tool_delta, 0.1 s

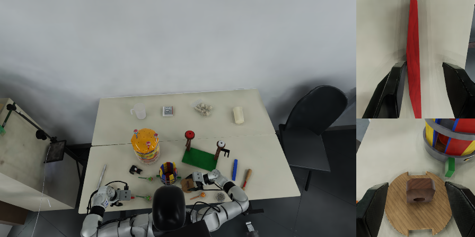R 58 1123 327, -86 50 -11, -12 2 99, 58. L -304 1144 244, 26 97 0, 3 -1 -100, 37. Camera 1159, 0 82 57, 100 0 0

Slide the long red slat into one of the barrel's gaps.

R500500500500500500501 L502499501500501500501
